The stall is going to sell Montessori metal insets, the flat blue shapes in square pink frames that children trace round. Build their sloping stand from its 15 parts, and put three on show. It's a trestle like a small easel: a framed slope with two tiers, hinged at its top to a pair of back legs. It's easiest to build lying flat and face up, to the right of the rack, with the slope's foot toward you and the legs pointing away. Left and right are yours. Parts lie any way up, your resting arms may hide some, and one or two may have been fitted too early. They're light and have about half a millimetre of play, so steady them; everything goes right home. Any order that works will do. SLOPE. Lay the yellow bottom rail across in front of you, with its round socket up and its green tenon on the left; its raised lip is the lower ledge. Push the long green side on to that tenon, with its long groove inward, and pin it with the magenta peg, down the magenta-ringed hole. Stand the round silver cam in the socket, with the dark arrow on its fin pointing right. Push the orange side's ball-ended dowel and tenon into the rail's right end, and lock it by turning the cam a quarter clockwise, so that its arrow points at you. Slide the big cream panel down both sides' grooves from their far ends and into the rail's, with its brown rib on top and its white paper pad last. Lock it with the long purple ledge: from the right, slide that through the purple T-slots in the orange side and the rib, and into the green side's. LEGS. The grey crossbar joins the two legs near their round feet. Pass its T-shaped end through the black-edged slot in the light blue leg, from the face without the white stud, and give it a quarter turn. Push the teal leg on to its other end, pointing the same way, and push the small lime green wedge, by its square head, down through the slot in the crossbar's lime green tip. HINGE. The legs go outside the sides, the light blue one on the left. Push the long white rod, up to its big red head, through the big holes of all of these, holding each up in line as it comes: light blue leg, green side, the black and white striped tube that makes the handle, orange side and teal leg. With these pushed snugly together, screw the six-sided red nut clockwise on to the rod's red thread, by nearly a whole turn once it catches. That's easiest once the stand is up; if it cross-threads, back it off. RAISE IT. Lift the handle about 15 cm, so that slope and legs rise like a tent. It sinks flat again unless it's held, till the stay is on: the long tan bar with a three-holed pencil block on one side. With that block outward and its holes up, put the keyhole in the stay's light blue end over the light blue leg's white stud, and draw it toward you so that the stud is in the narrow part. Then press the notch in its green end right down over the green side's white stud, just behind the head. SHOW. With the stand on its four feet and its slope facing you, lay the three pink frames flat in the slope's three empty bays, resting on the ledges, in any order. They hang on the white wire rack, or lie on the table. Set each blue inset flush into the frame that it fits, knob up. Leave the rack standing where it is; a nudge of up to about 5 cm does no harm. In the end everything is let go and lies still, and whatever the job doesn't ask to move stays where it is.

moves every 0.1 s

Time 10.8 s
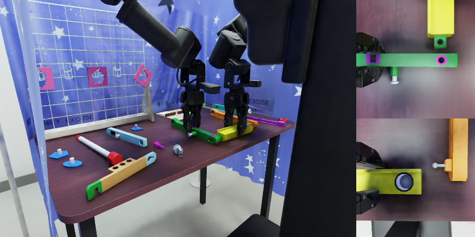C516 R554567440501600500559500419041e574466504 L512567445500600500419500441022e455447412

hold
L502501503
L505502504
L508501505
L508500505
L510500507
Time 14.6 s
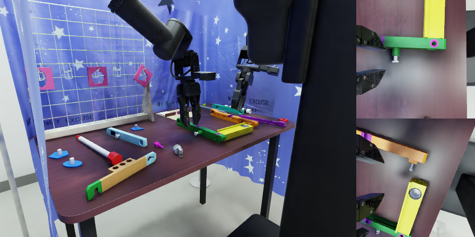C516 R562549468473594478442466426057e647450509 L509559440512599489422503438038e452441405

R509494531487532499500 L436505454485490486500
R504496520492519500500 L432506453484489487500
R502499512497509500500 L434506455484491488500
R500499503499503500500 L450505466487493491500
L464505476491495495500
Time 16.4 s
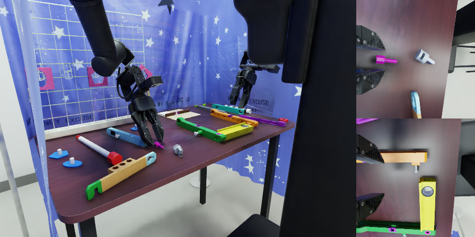C516 R564548475467591476426459446057e656446503 L480566414538587467433500425038e448445394

hold
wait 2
L500500501500500500462
L500500501500500500462
L499500500500500500473
L500500500500500500485
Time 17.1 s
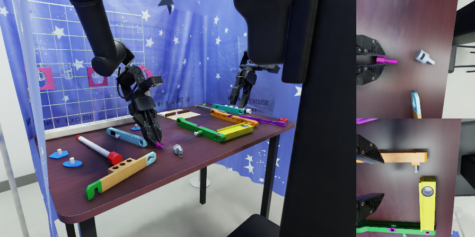C516 R564548475467591476426459446057e656446503 L480566415538587467433501426016e448444393

L500500500500500500485
L500500500500500500485
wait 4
L500492500
L500483500
L501481501501500500490
L502482501502501499490
L512488502510505498490
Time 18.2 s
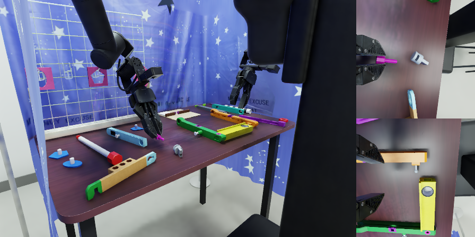C516 R564548475467591476426459446057e656446503 L481559415537588469432504427016e447440388

L520493503518509497490
L534492506528514495490
L541490510535517495490
L550487510540520497490
L550488510540520500490
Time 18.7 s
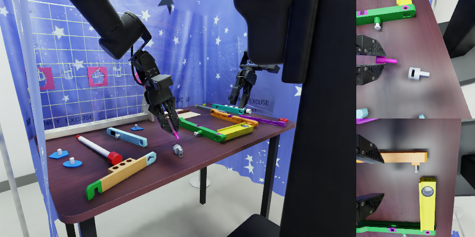C516 R564548475467591476426459446057e656446503 L497556419537592512414538466016e447440361

L538489506525512499490
L536492501523511501490
L525495505521510503490
L536494499522511502490
L528493504522510503490
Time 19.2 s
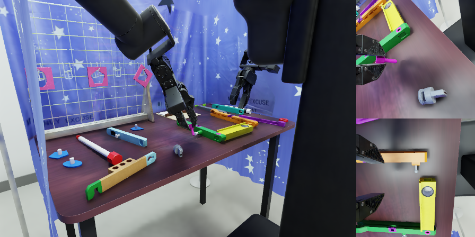C516 R564548475467591476426459446057e656446503 L512552423538582542408540504016e454445342

L536494499522509504490
L526495501519507505490
L536495497522509505490
L525496500518507505490
L532499492516507505490
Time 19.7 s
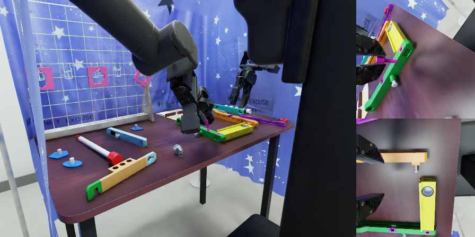C516 R564548475467591476426459446057e656446503 L525548425536565567407521530016e456449340

L531495502525508512490
L534499495519508508490
L525502494511505504490
L511507498505502502490
L505513498
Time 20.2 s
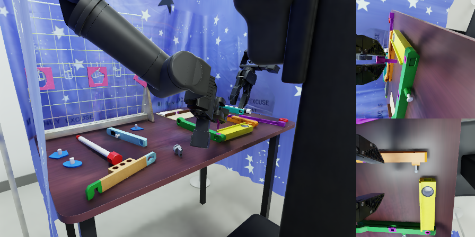C516 R564548475467591476426459446057e656446503 L535549425536550579409500541016e452460354

L501509499
L501503499
hold
hold
R496500497496500504500 L500502500498501495490
R492500494493500508500 L500504500496502490490
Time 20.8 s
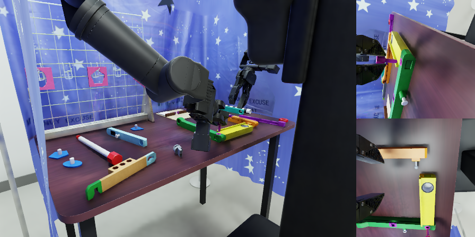C516 R562547474463589473429454448057e656446503 L536551425539550577409507542016e452462356

R497502498496500504500 L497504501497501494490
R502502499 L498502500
R501501499
R501501499
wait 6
L500502500
L500505500
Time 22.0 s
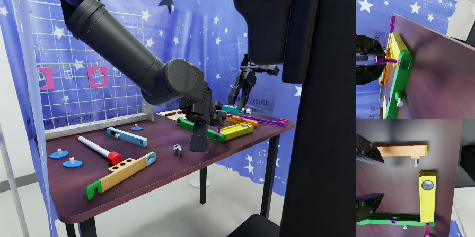C516 R562548473461587471429451449057e656446503 L535552425542550576410510542016e452462357

L499508500
L499509500
L498512500
L497517498
L497518496498500502490
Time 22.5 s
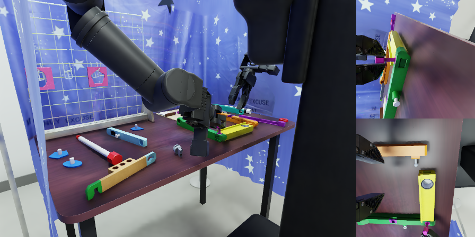C516 R562548473461587471429451449057e656446503 L536554427542547577410511542015e453465360

L498518493497500502490
L498514494497500502490
L497513493497500502490
L496513493497501503490
L496513493497501503490
L496513492497501503490
L496513492497500503490
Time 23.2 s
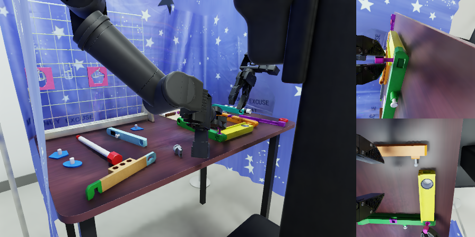C516 R562548473461587471429451449057e656446503 L536555427542547578410511542015e453466361

L496513492497500503490
L496513492497500502490
L496513493496501502490
L496513492496501503490
L496512492497500503490
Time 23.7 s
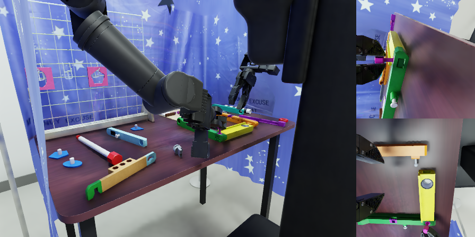C516 R562548473461587471429451449057e656446503 L536555427542547578410511542015e453466361

L496512492497500503490
L496512492497500502490
L496512492497500502490
L498506496498500501490
L500500500500500500490
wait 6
L500501499500500501514
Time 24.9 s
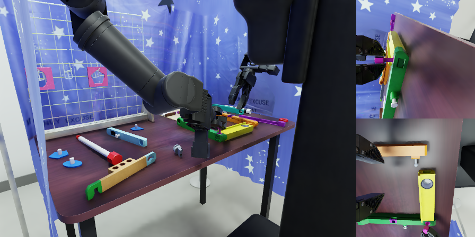C516 R562548473461587471429451449057e656446503 L536555427542547578410510542015e453466361

L500501499500500501510
L500501500499500500508
hold
L500498501
hold
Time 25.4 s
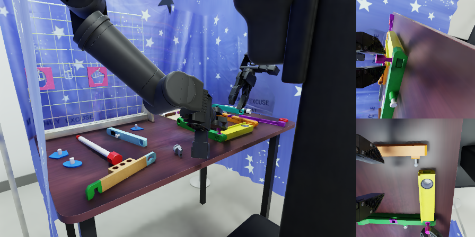C516 R562548473461587471429451449057e656446503 L536555427542548577410511542024e453466360

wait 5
L497497494
L494493488
L495495492
L498498498
hold
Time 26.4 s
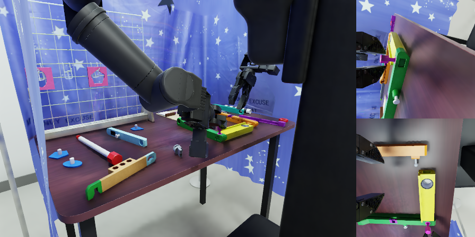C516 R562548473461587471429451449057e656446503 L534553424542548577410511542024e453463357

hold
hold
L500496500501500500476
L500492500501500500476
L499485500499500500485
L498480501
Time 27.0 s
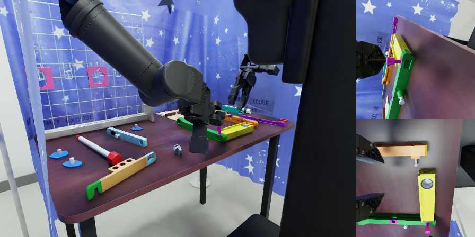C516 R562548473461587471429451449057e656446503 L535549424542548577410511543000e453459353

L490479504496499503500
L484482505492499505500
L475487510488499507500
L469494513485499509500
L465497517484500511500
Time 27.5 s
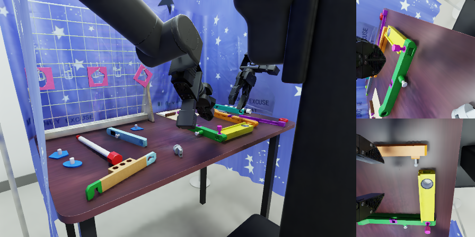C516 R562548473461587471429451449057e656446503 L524546425535569563409511539000e456445341

L464499518483500512500
L471498515481502514500
L481497512480503514500
L496493510480504513500
L505491508480503512500
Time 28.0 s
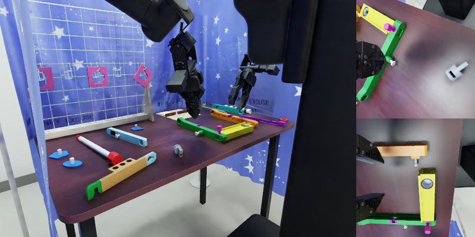C516 R562548473461587471429451449057e656446503 L515545428517594529407506536000e446435376

L520488504484503510500
L529486502488503508500
L535486498489503506500
L534486498490502506500
L531493498492502505500
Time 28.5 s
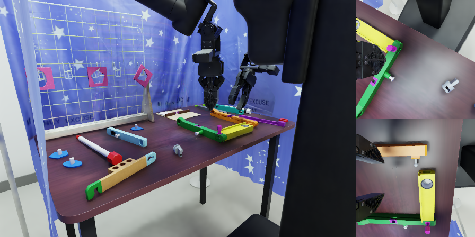C516 R562548473461587471429451449057e656446503 L529539426504600506407501537000e455431413

L527500499493502504500
L519510499495501502500
L512517501498500501500
L505520499
L502521499e501526500
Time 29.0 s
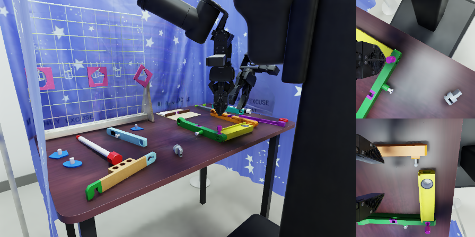C516 R562548473461587471429451449057e656446503 L536545426500600500407500538000e463437425

L500518499e499525497
L501514498
L500510499
L500508499
L501505500e500510498
